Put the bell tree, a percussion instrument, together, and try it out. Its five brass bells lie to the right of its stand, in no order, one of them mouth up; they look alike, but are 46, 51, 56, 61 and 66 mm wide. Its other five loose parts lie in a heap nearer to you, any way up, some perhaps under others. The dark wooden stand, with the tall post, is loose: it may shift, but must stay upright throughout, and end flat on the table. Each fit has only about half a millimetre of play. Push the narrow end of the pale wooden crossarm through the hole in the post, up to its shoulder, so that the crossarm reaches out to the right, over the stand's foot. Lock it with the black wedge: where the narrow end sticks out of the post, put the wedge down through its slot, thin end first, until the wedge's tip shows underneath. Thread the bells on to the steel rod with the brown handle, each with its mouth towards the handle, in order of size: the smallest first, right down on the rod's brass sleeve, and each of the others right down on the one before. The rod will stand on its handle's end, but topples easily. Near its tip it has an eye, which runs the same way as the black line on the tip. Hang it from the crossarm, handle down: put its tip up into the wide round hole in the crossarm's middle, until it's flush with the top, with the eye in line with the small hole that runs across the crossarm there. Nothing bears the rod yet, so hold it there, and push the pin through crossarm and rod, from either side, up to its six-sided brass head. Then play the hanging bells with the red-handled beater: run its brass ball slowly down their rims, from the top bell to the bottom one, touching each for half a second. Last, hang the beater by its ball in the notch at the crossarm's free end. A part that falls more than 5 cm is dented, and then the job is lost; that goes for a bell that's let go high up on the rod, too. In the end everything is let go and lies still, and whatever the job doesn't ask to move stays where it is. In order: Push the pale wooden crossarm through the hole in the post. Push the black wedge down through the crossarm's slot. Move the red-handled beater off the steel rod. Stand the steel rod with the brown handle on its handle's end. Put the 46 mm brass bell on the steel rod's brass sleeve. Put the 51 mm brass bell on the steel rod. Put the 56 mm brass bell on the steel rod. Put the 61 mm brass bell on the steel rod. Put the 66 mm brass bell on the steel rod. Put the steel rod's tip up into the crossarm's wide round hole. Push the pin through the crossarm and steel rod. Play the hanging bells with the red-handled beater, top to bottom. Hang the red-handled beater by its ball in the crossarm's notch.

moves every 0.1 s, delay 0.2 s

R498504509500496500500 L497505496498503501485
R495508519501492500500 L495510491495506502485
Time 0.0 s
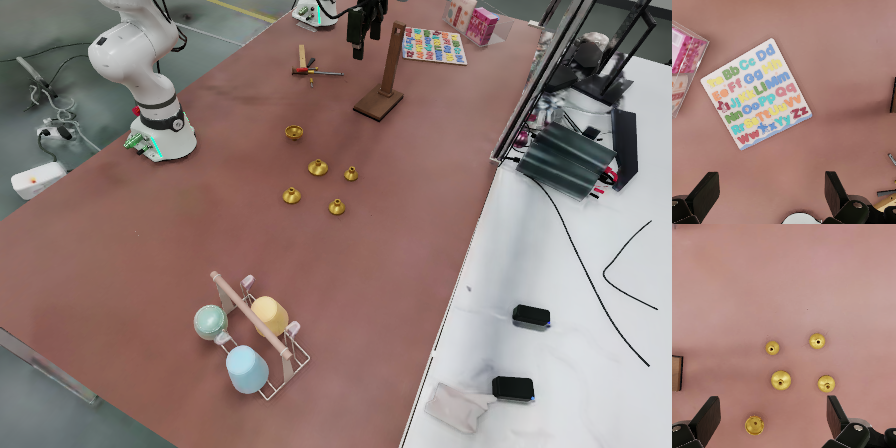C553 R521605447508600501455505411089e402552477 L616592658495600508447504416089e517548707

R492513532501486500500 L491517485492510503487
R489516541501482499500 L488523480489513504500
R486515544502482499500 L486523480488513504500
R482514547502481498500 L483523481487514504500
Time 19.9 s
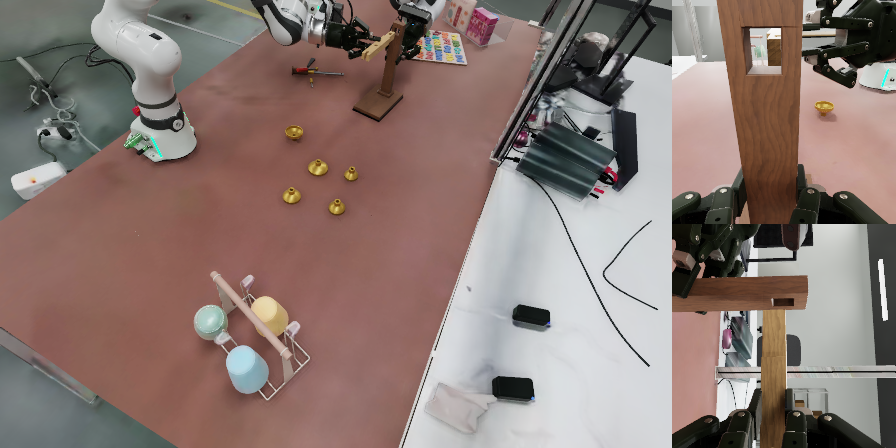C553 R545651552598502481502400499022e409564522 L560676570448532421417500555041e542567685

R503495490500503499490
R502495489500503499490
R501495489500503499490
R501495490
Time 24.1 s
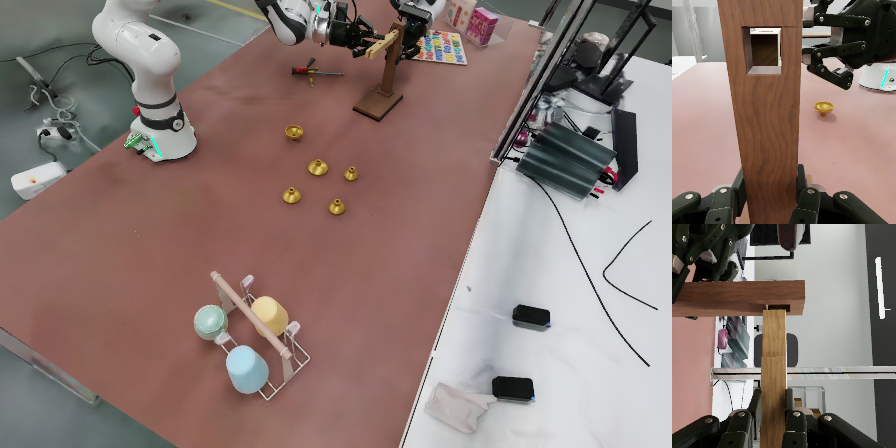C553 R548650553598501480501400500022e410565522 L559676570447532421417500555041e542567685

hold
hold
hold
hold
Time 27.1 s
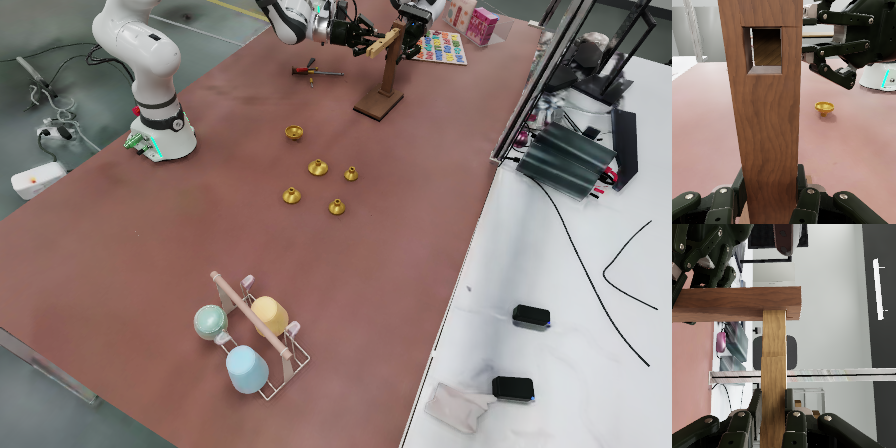C553 R548649554598500481500400499022e411565523 L560676570448532421417500555041e542567685

R503502503
R502502503 L498501499
R501501503 L497501499
R500501502 L496501499
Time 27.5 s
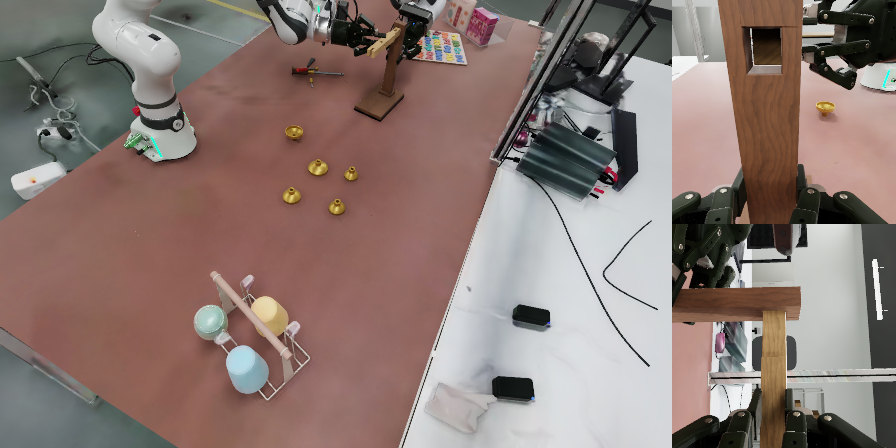C553 R549649554598500481500400499022e411566523 L561676571448532421416500555041e542567685

R499501499 L496501499
R498502496 L497501499
R498502496 L497501499
R498502496 L497501499
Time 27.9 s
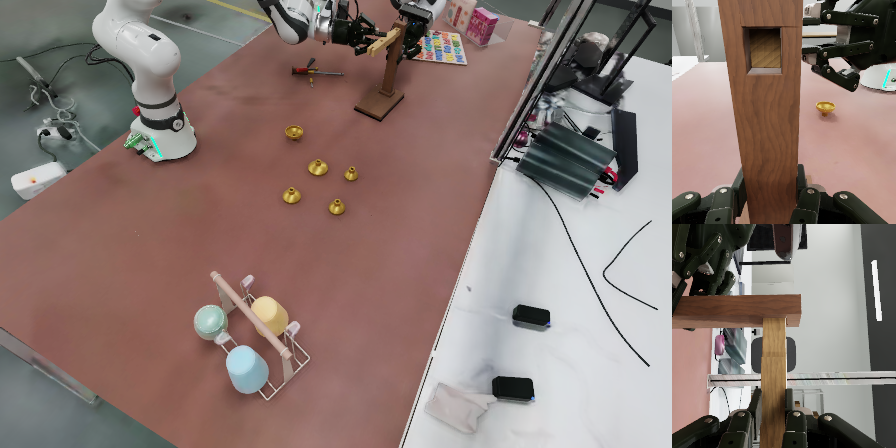C553 R549649556598500481500400499023e411566524 L561676571448532421416500555041e542567685

R501501499501499500490 L497501499
R505501502501497500490 L497501499
R506501504501497500490 L497501499
R507501506501497500490 L497501499
R509501509501497500490 L498501499
R510501510501497500490
R511502510 L502502502
R512502510 L503502503
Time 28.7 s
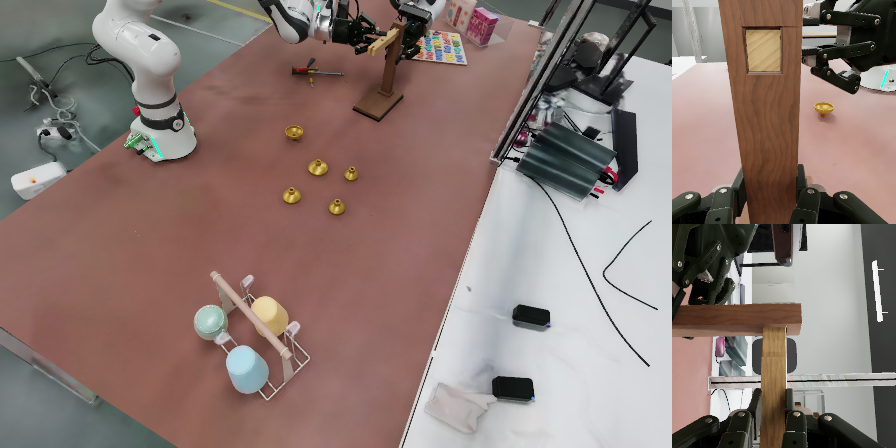C553 R550649558598500482500400499023e412567524 L559676570447531421417500556041e542567684

R512502510 L504502503
R512501511 L503502502
R511500510 L503501502
R511500511
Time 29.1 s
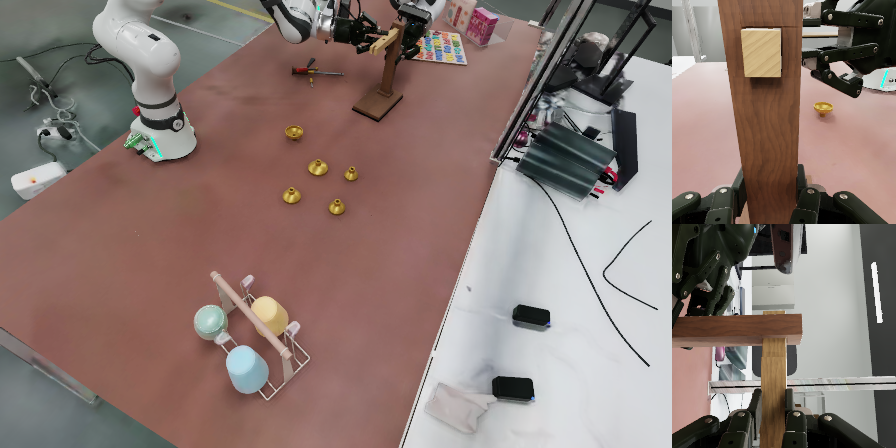C553 R552649559598500483500400498023e413568525 L559676570447532421417500556041e542567684

R511500513
R511500514
R511500514
R510500511
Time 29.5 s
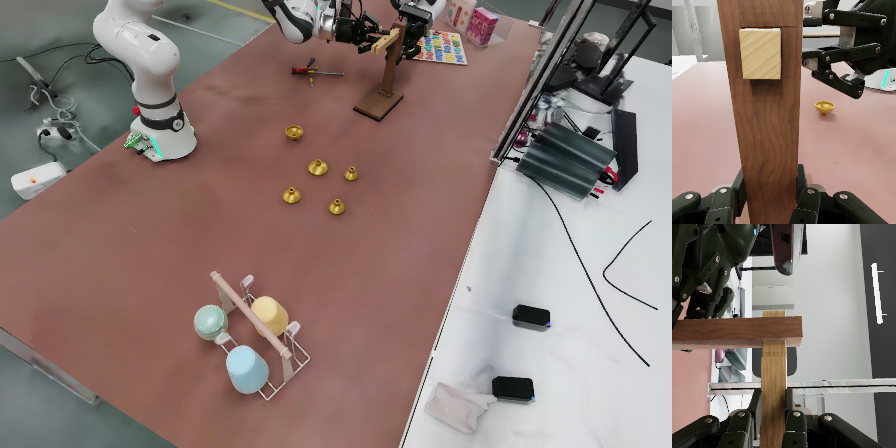C553 R553649561599500483500400499023e414569526 L560676570448532421417500555041e542567684

R508500507
R506500504
R504500503
R504500502
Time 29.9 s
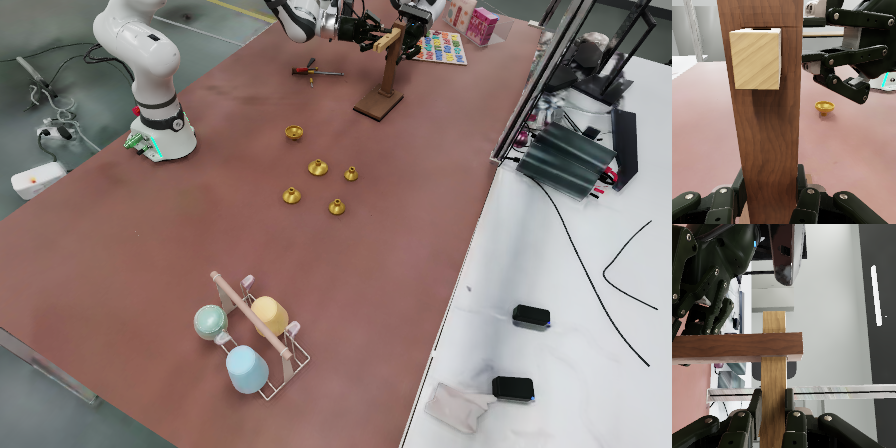C553 R554649563599500483499400499023e415570527 L560676570448532421417500555041e542567684

R504500502
R504500502
R504500502
R504500502
R503500502 L498500499
R503500502 L498500499
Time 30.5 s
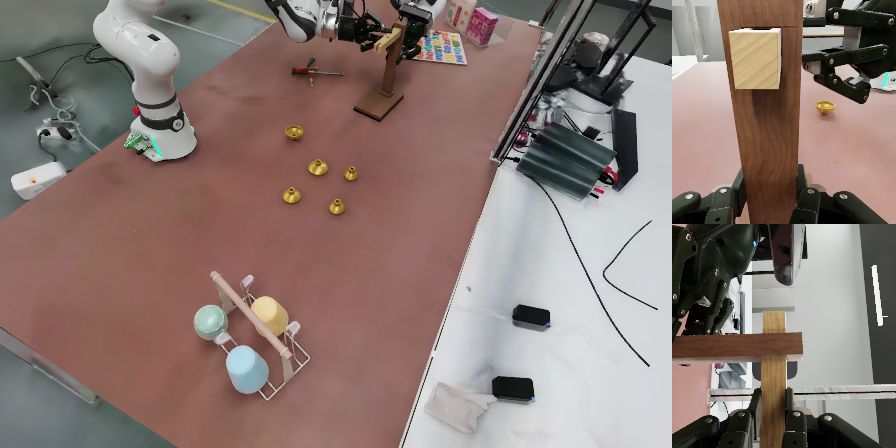C553 R555649563599500483500400498023e415570527 L560676570448532421416500555041e542567685

R502500502 L497500499
R502500502 L497500499
R502500502 L497500499
R502500502 L497500499
R502500502 L497500499
R502500502 L497500499
R502500502 L497500499
R502500502 L497500499
R502500502 L497500499
R502500502500500500527 L497500499
R502500502500500500527 L497500499
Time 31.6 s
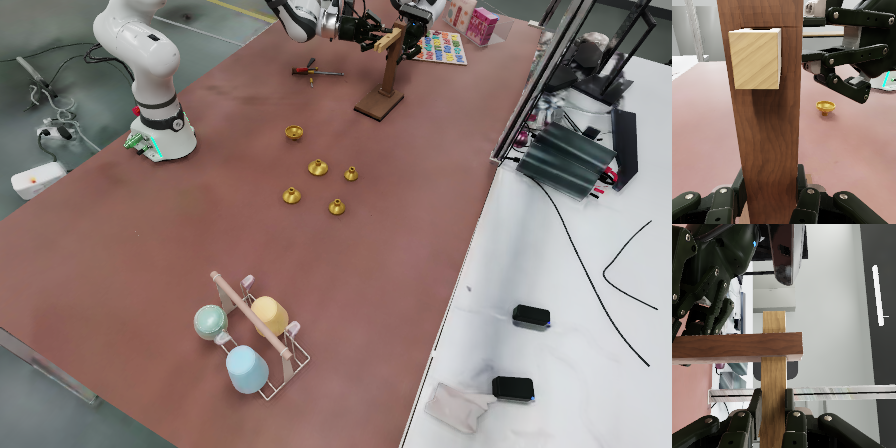C553 R555649563599500484500400498023e415570527 L560676571448532421416500555041e542567685

R502500502500500500527 L497500499
R501501501500500500520
R498503497499500500506 L503501502
R496504496 L507502504
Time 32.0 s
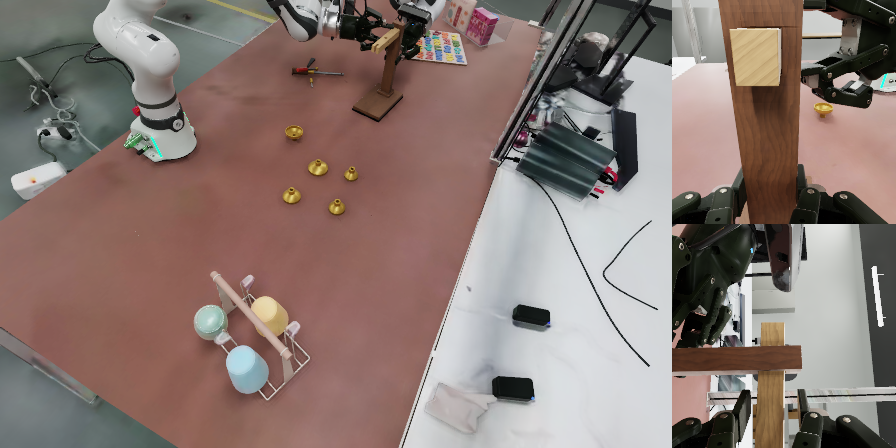C553 R556648565599500484500400498050e415571527 L558676569447531421417500556041e542567684

R496502496 L507502504
R496500497 L507502504
R496499497 L507502504
R496499497 L507501503
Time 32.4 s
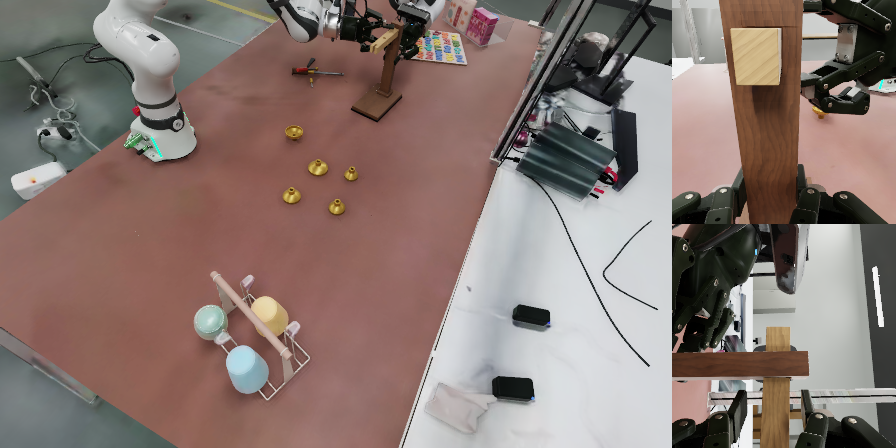C553 R557650565599500484500400498050e416571527 L558676570447531421417500556041e542567684

R496499497 L506500502
R497498497 L505500501
R490497499 L505500501
R484496501 L504500501
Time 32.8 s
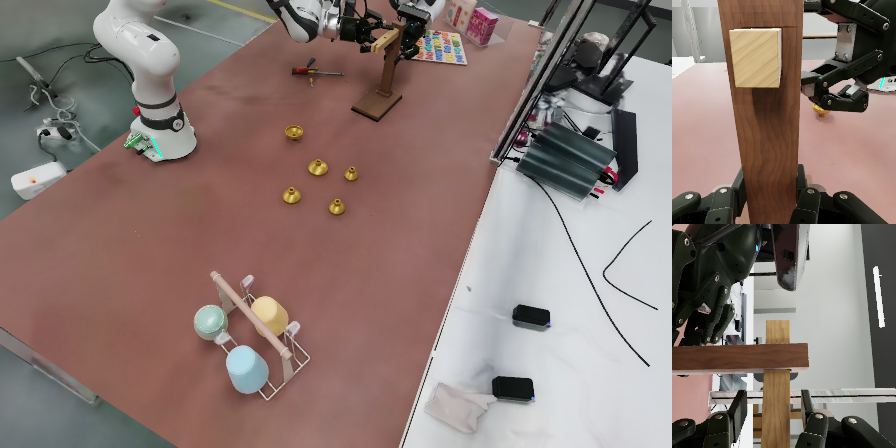C553 R556650564599501484501400499050e416571527 L559676570447531421417500556041e542567684

R469495500 L503500500
R457494499 L502500500
R457492497
R453496499503500503500 L501500499500500500529
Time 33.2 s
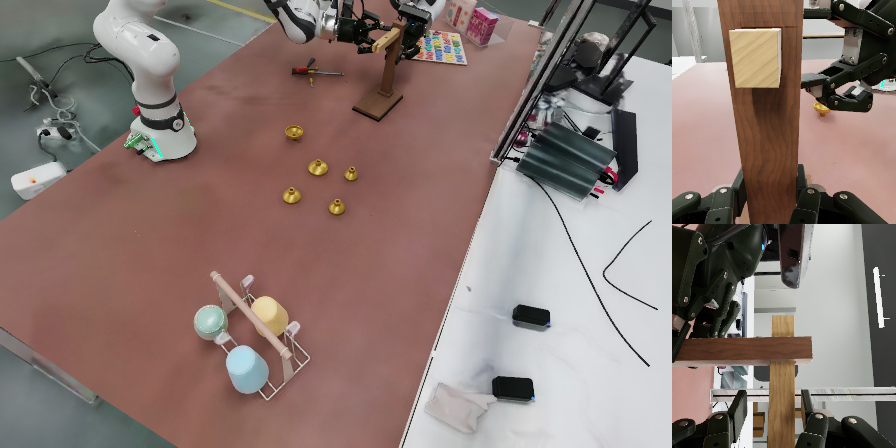C553 R552651565599500484500400500050e414570527 L559676571447531421417500556041e542567685

R451501501504501507500 L501500499500500500529
R460502501505501507500 L501500499500500500529
R464507511505501512500 L499502500501500500520
R469513519505501516500 L495510502502500501506
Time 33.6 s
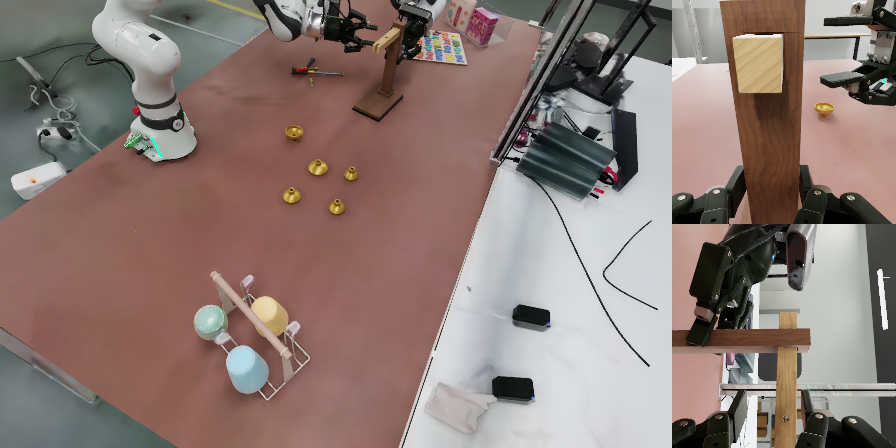C553 R540653566599505485504400498050e409565524 L561674570448531420417502555063e542567685

R475514522505501517500 L492514502
R477515527505501518500 L495513506
R478517531506501519500 L499510509
R483515529505500517500 L502506509
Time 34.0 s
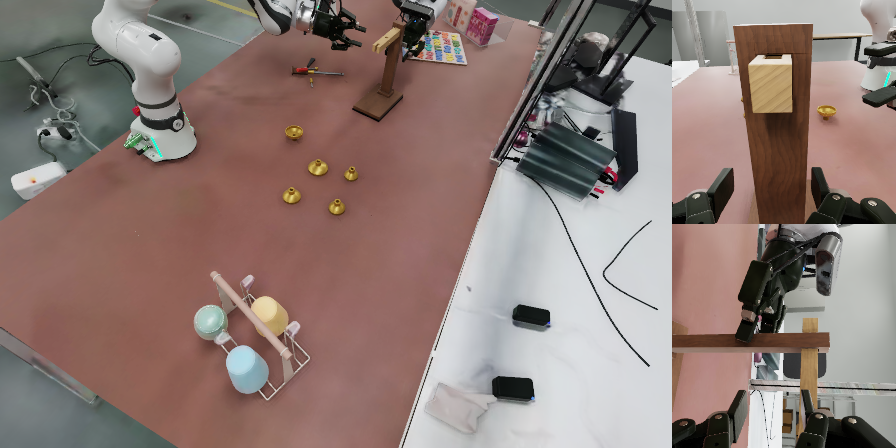C553 R531658571597520484520402494050e406563522 L561674570448531421417501555070e541567685

R483516532506500518500 L509501516
R483518533506501520500 L513496523
R486516530506501518500 L512494525
R487516533506500518500 L515487530500503500500
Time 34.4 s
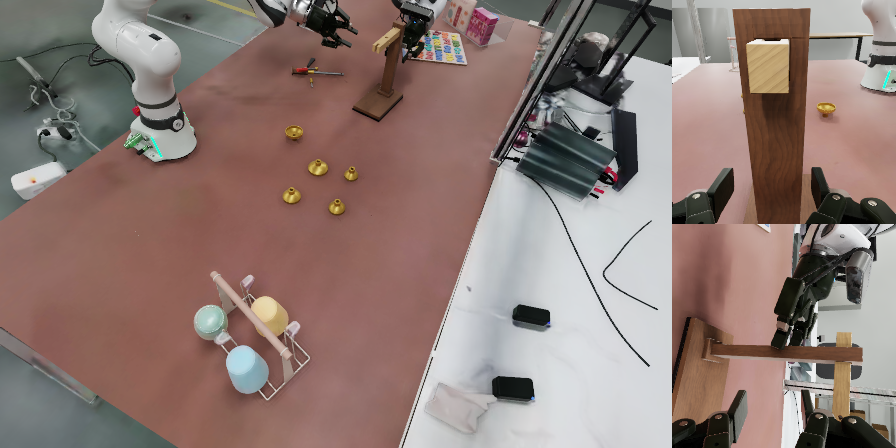C553 R524664580591539484537408490050e405562522 L563675573449531420416500554070e542566686

R486519534506500518500 L517480534500505499500
R488519532506501517500 L516478533501506499500
R488521534505501517500 L518471528501508500500
R489523535505501518500 L519466522500510500500
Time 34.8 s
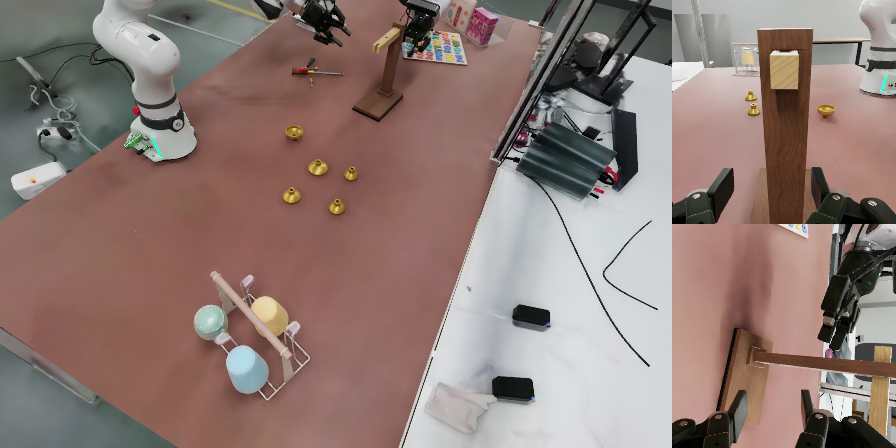C553 R517668588582555486553417486050e406563522 L569670580447529420417500555070e543565689

R489526537506501518500 L521463516499512501500
R489528541506501519500 L521468512499511500500
R488530543507501520500 L520475510500510500500
R491526539506501518500 L515485508500508500500
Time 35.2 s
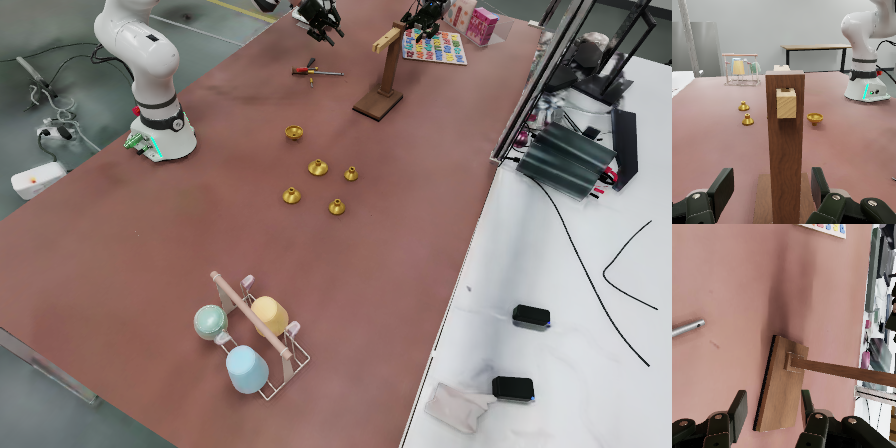C553 R510674595571570487567428482050e408564523 L575659586441526424421501562070e543564693

R490527541506501518500 L509495505501506500500
R489528542506501519500 L505503503501505500500
R491525538506502517500 L503507502502504500500
R490525539505502518500 L502508502502504500500
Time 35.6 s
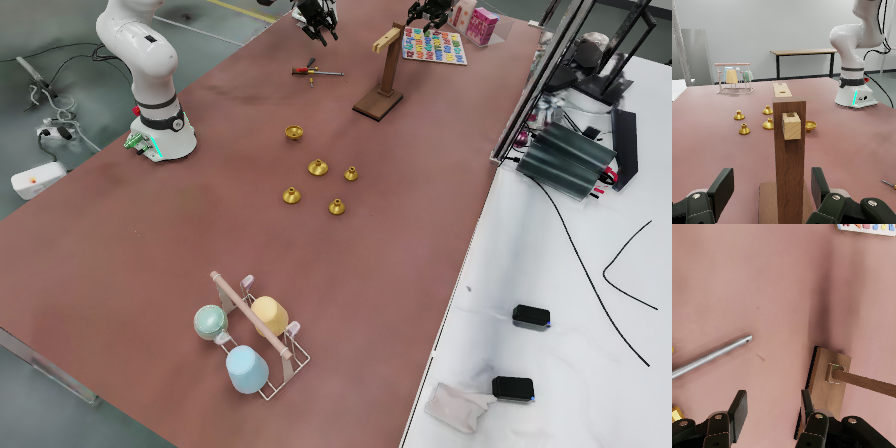C553 R504680605556582490580444478050e412568526 L578653587438525426424501565070e544564694

R488527539505503520500 L503508502502504500500
R489524536504503518500 L503507502501503499500
R489525539504503518500 L503505501
R487527540505503520500 L502503500
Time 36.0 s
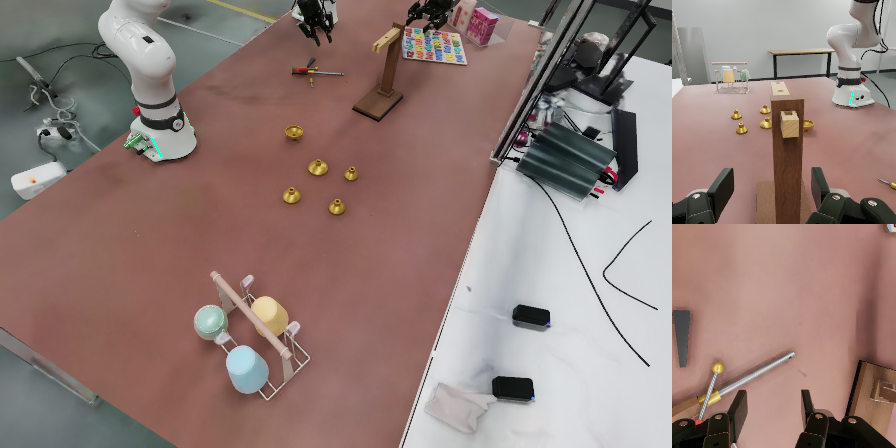C553 R498686614540592493588460475050e416573529 L578654588436526427425500566070e544565694

R489525537504503518500
R490524536504503517500
R492522533504503516500
R492520531504502515500
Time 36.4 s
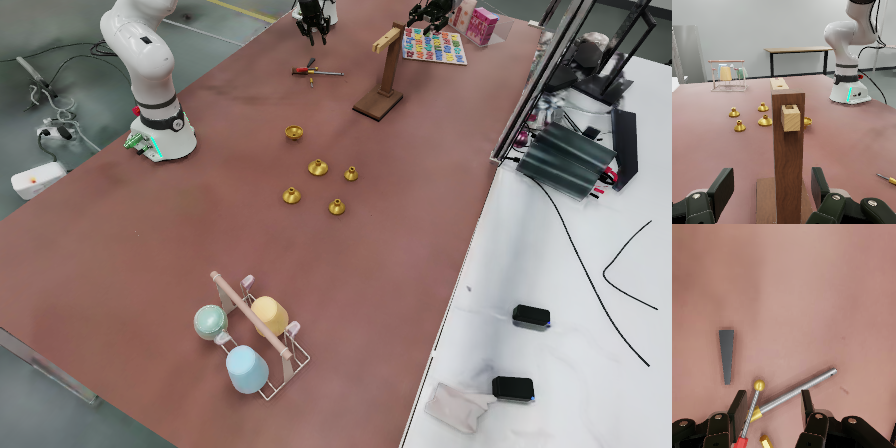C553 R492692622524597495593476473050e421580532 L579655587435526428426501567070e546566693

R494518527504502513500
R496515524503502512500
R497513520503502510500
R498511518503502509500
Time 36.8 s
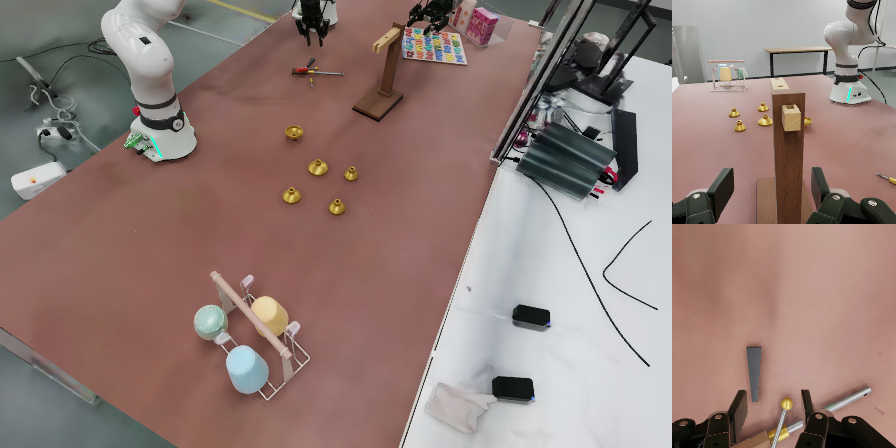C553 R488696628512599497595488472050e425587535 L579655587435526428426501567070e546566693

R498510517503502508500
R498510515502502508500
R498510515502502507500
R499510514502502507500
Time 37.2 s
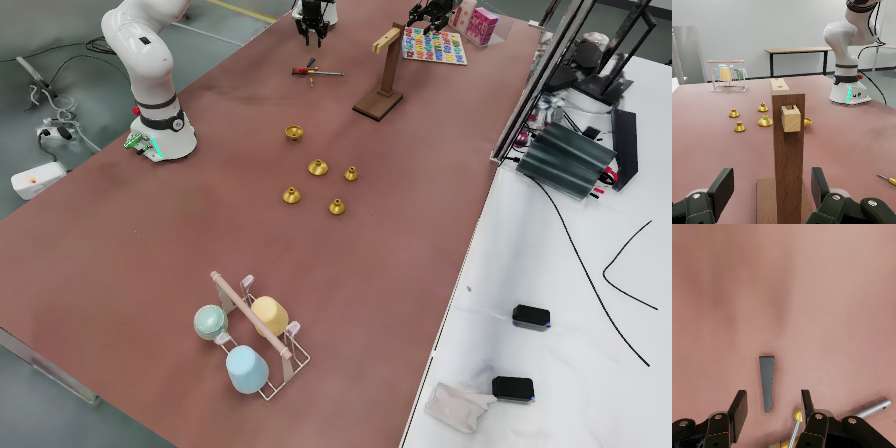C553 R487698631506600498596494471050e427591536 L579655587435526428426501567070e546566693

R500509512502502506500
R501507510502502505500
R502506509502502504500
R502505507502502503500
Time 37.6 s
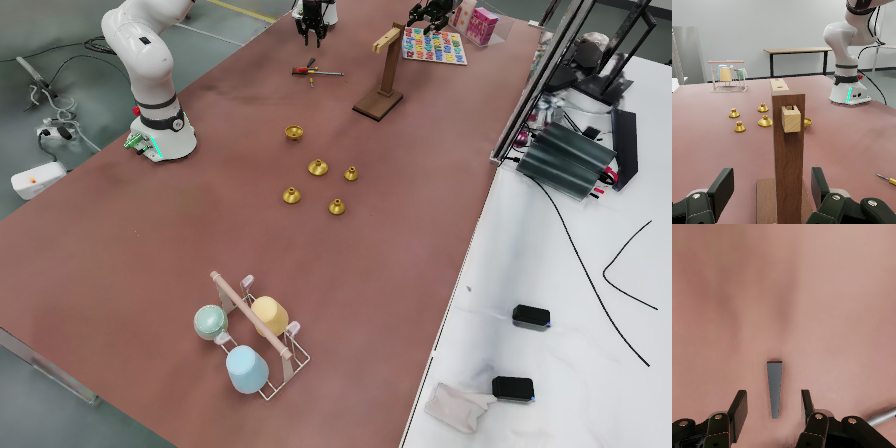C553 R486699633503600498596497471050e428593537 L579655587435526428426501567070e546566694

R501504507502501503500
R501504506502501502500
R501503504
R501502502
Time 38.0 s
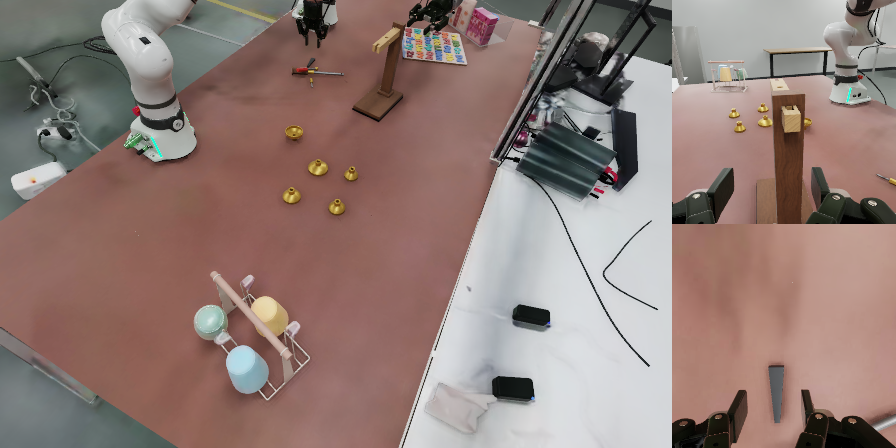C553 R486700634501600500595499470050e429595538 L579655587435526428426501567070e546566694

hold
hold
hold
hold
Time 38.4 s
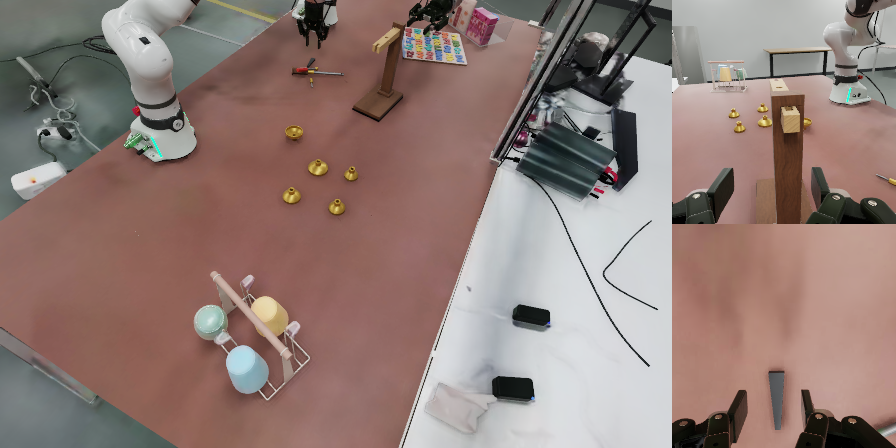C553 R487701635500600501595500469050e429596538 L579654588435526428426501567070e546566694

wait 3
R500507498
R499515498
R499522498
R500527499
R501526500
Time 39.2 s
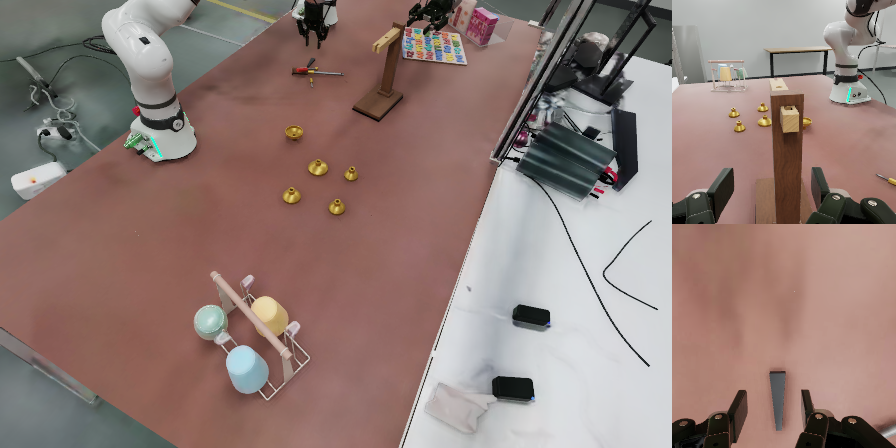C553 R486702635499600500595501469050e429597538 L579655588436526428426501567070e545566694

R503522500
R504516500
R505512500
R506510500
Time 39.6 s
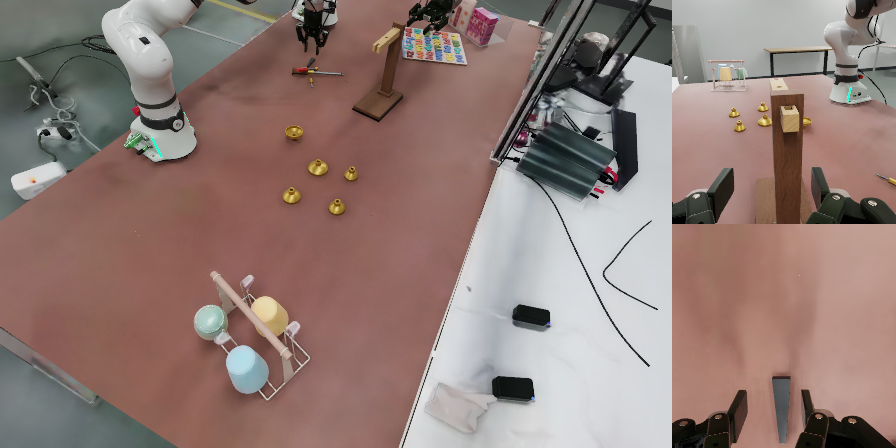C553 R485709635498600500595502469050e430600539 L579655588436526428426501567070e545566694

R506510500
R506511500
R506512500
R506513500
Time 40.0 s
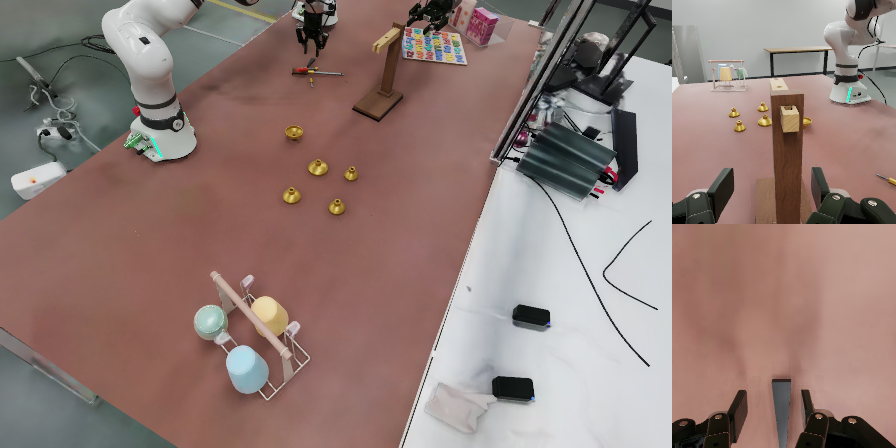C553 R485710635498600500595503469050e431601539 L579655588436526428426501567070e545566694

R506513500
R506513501
R506512501
R507510501500500497500
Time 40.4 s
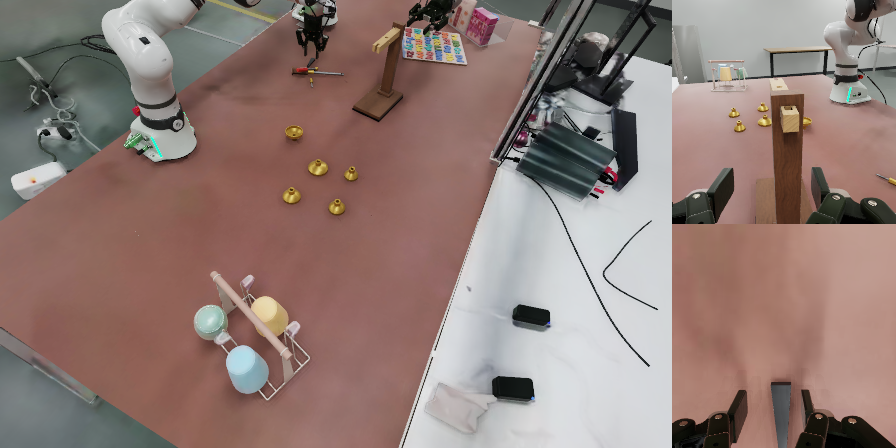C553 R485713635497600501595503469050e431602539 L579655588436526428426501567070e545566694

R507509501499500497500
R507507501500500497500
R507505502500500497500
R507504502500500497460
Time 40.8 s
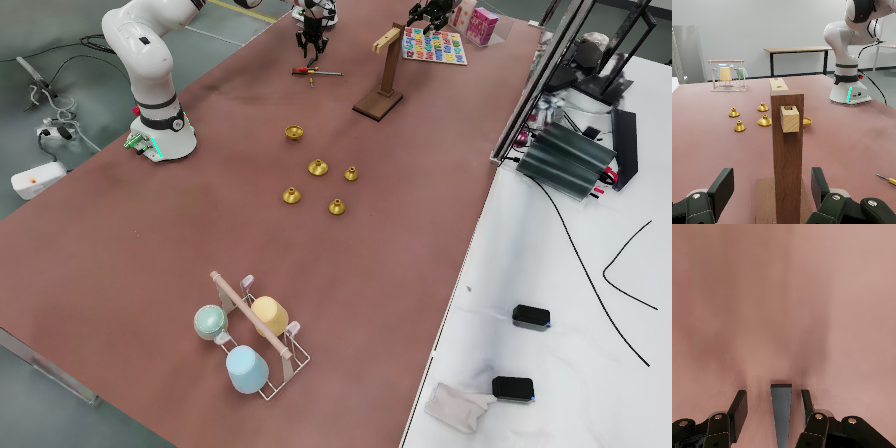C553 R484714634497600500595503469050e431602540 L579655588436526428426501567070e545566694

R507504502500500497460
R507504502500500497460
R507504502500499497467
R505504502500499497482
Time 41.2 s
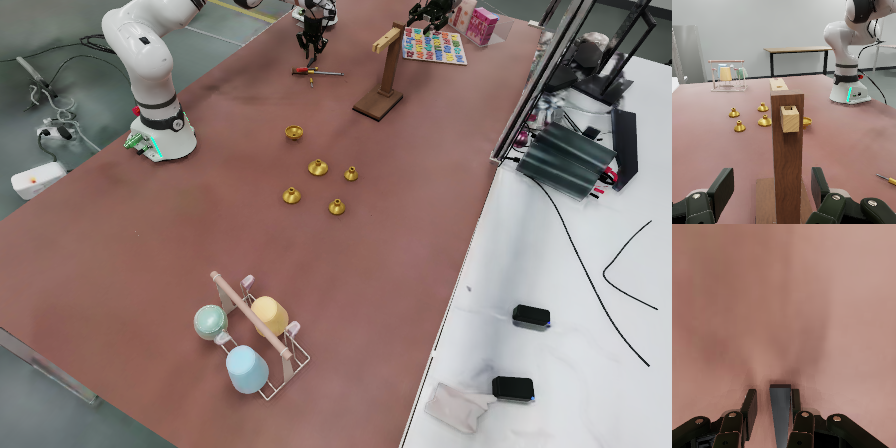C553 R485714634497600501595503469018e431603540 L579655588436526428426501567070e545566694

R504504502499499497482
R503504501499499497482
R502504500
R501504500
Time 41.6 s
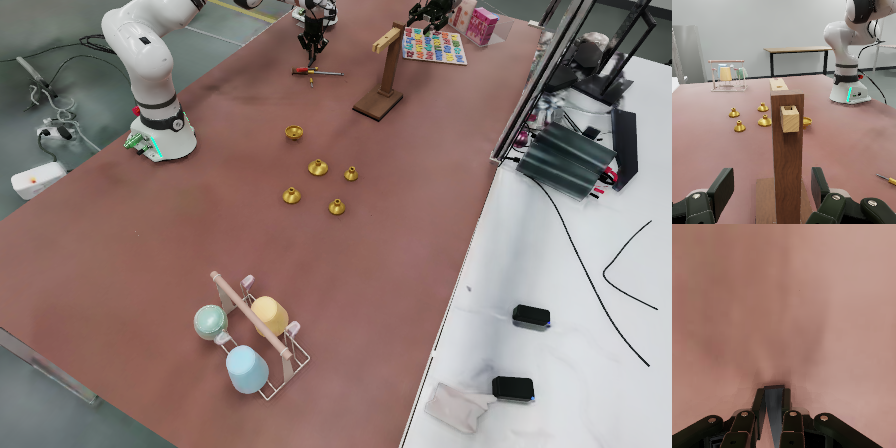C553 R486714635499600501595501469018e431603540 L579655588436526428426501567070e545566694

R501504499
R500504499
R500504499
R500504499
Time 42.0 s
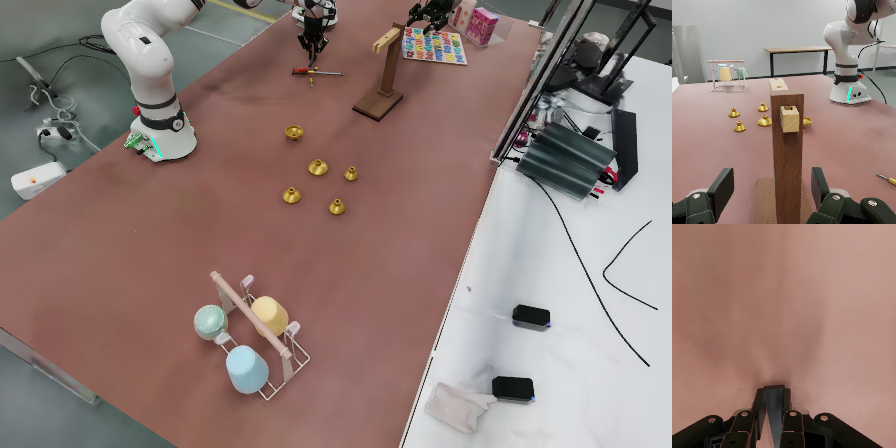C553 R486714635500600500595500470018e431603540 L579655588436526428426501567070e545566694

R500504499
R500504499
R500504499
R500504499
R500504499
R500504499
R500504499
R500504499
R500504499
R500504499
R500504499
R500504499500501500514
R500504499500501500513
R500504499500501500513
R500503499500501501507
hold
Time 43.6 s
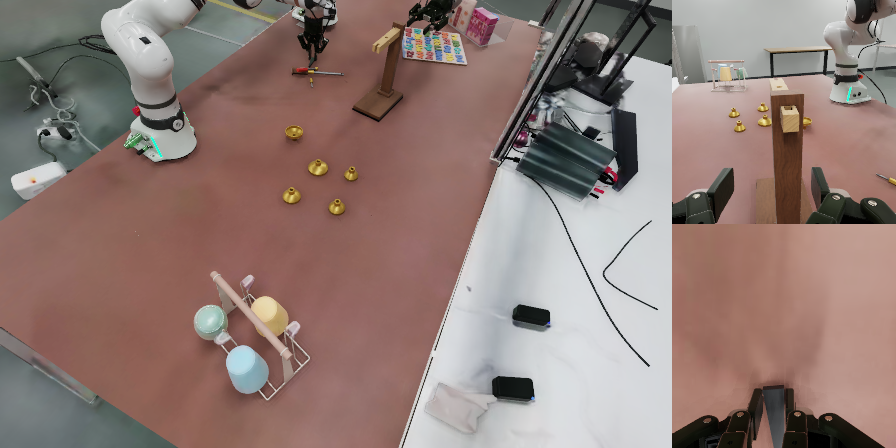C553 R487716635500600500595500470032e431603540 L579655588436526428426501567070e545566694

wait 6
R498501499
R498502499
R498502499
R498502499
R498502499
R498502499
R498502499
R498502499
R498502499500501501469
R498502499500501501469
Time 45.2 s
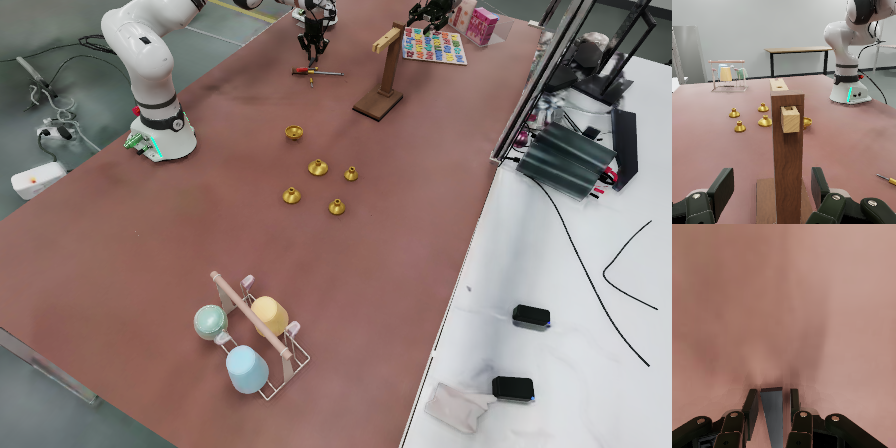C553 R487716635500600500595500470031e431604541 L579655588436526428426501567070e545566694

R498502499500500501469
R499503498499500501482
R499503498499500501482
R499503498499500501482
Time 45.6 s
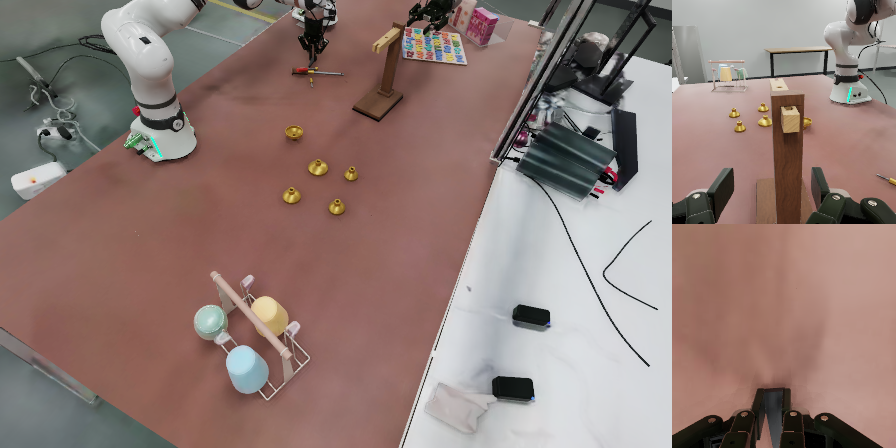C553 R486715635500600501595500469018e431604541 L579655588436526428426501567070e545566694

R499503498
R499503498
R499503498
R499503498
R499503498
R499503498
R499503498
R499503498
R499503498
R499503498
R499503498
R499503498
R499503498
R499503498
R499503498
R499503498
R499503498
R499498498
R499494498
R499477498
R499459498
R500439497499501500490
R500422496499502499490
R505423488498507495490
R510430480496512491490
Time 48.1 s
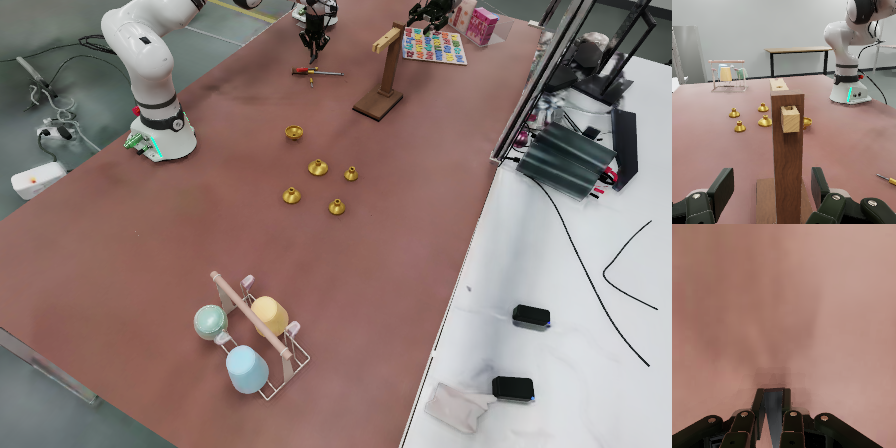C553 R489708636501600500595499468018e430602540 L579655588436526428426501567070e545566694

R515443473494516488490
R519453466492518485490
R521458465492519483490
R520457465492520482490
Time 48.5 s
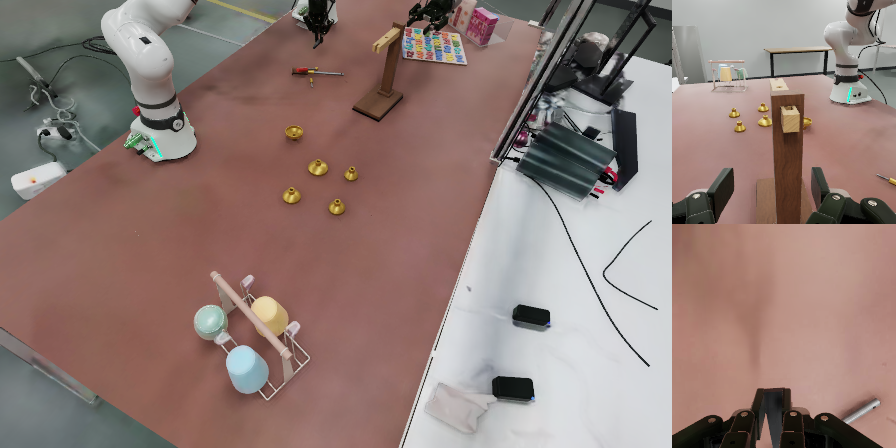C553 R495693633510599497588490454018e428595539 L579655588436526428426501567070e545566694

R520455465492520482490
R520453464493520482490
R521452464494519482490
R521452464495519481490
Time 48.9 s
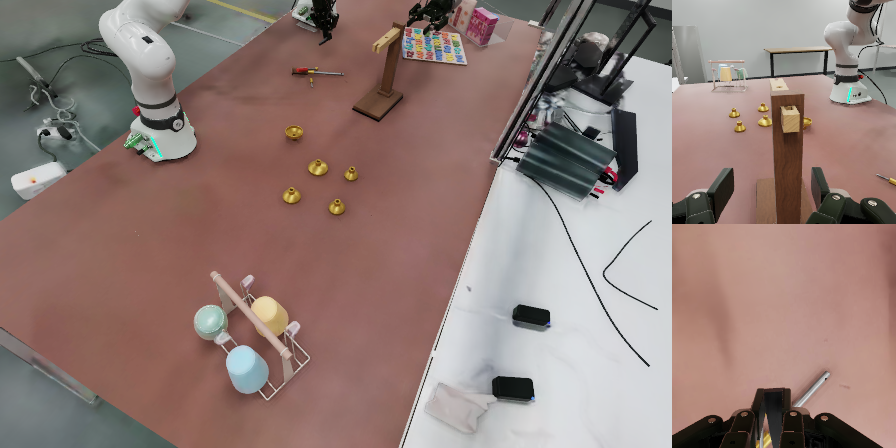C553 R504686627525596487573472438018e424591539 L579655588436526428426501567070e545566694

R521452464496519481490
R520452464496519480490
R520452464497518480490
R520452464498518479490
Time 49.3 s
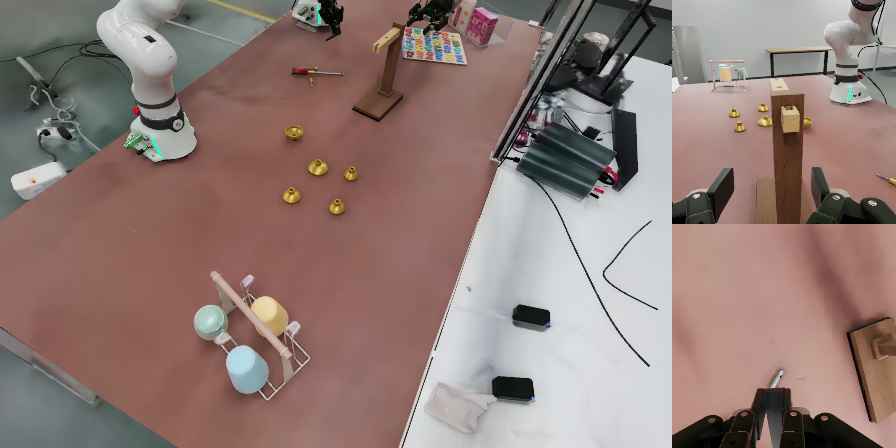C553 R513677620539589478553458426018e422588539 L579655588436526428426501567070e545566694

R520452464499518479490
R519452463499518479490
R519452463500517479490
R519452464501516479490
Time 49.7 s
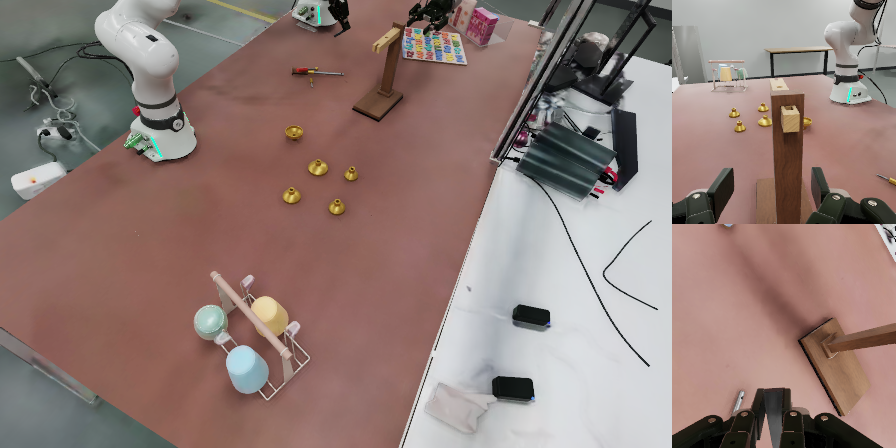C553 R522669613552579469529449419018e419587540 L579655588436526428426501567070e545566694

R519452464502515478490
R519452463502515478490
R518452463503515478490
R518453463504514477490
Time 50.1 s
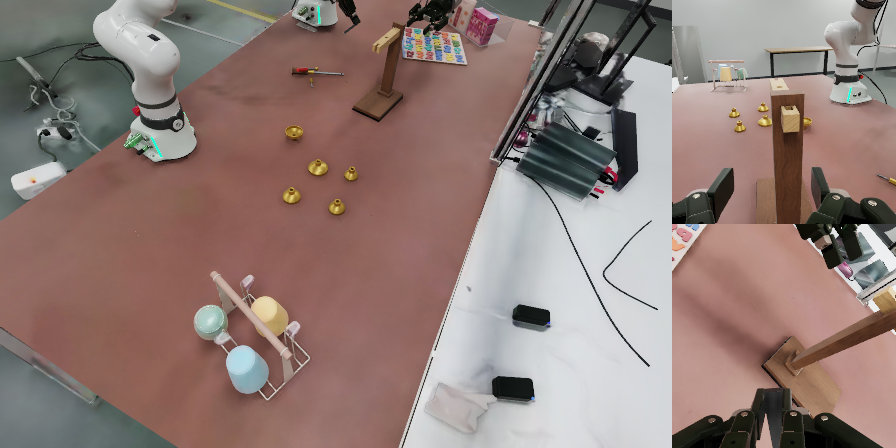C553 R531660607564567462504448415018e418586540 L579655588436526428426501567070e545566694

R518453463504513477490
R518453463505513477490
R518453463505512477490
R518453463506511477490
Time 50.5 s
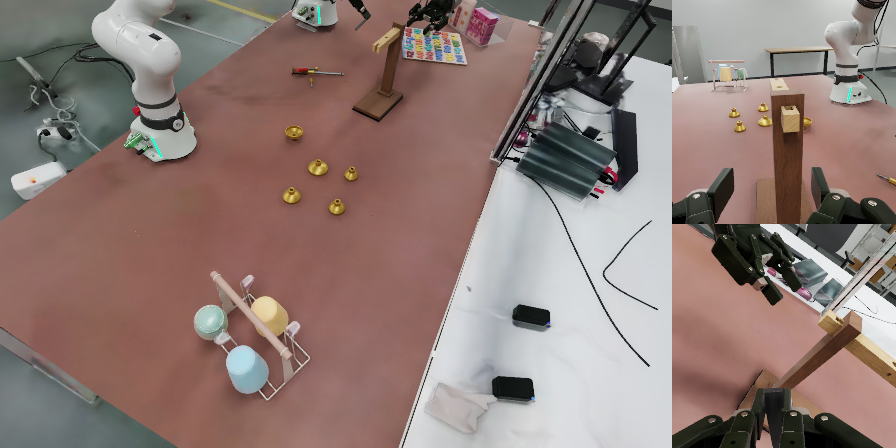C553 R540651600573552455480453414018e416585541 L579655588436526428426501567070e545566694

R518454463506510476490
R518455463507509476490
R519456464507508476490
R519457465508507476490
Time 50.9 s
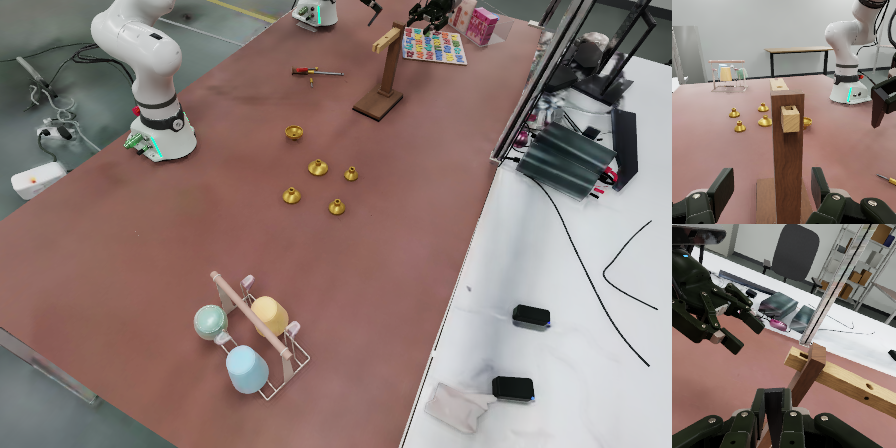C553 R548641593579536450461466414018e416585541 L579655588436526428426501567070e545566694

R520457466508506476490
R521458466508505476490
R523459467508505475490
R524461468508504475490
